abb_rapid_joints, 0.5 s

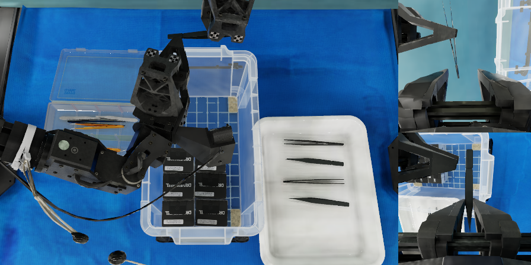R joints -26 21 -32 16 96 -23, 154 -15 262, -20 18 -96, 98 0 -20, 9. L joints -11 11 19 81 78 -30, 120 38 246, 93 -29 -23, -23 4 -97, 41. Camera -163 -2 766, 30 2 -95, 2 -100 -1
T_ROB_R: MoveAbsJ [-25.9,21.5,-31.6,16.3,95.8,-23.0], vmax, fine, tool0;
T_ROB_R: g_MoveTo 9.4;
T_ROB_L: MoveAbsJ [-11.0,10.7,18.9,81.1,78.3,-29.6], vmax, fine, tool0;
T_ROB_L: g_MoveTo 41.0;

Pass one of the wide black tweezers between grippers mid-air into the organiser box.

T_ROB_R: MoveAbsJ [-25.9,20.9,-32.0,16.6,95.8,-23.2], vmax, fine, tool0;
T_ROB_R: g_MoveTo 0.0;
T_ROB_L: MoveAbsJ [-11.0,9.8,18.2,81.7,78.8,-30.1], vmax, fine, tool0;
T_ROB_L: g_MoveTo 42.4;
